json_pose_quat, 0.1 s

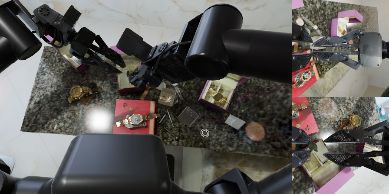R 357 16 175, 17 47 -87, 94 -34 0, 12. L 376 64 200, -29 -81 -50, -94 34 0, 21. Camera 113 -52 761, 29 4 -96, 9 -100 -1
{"right": {"position": [0.357, 0.016, 0.175], "rotation": [0.148, -0.791, -0.555, -0.210], "gripper": 0.012}, "left": {"position": [0.376, 0.064, 0.200], "rotation": [0.408, 0.498, -0.709, 0.287], "gripper": 0.021}}

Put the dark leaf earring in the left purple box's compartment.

{"right": {"position": [0.357, 0.015, 0.176], "gripper": 0.006}, "left": {"position": [0.373, 0.057, 0.195], "rotation": [0.410, 0.497, -0.709, 0.286], "gripper": 0.022}}
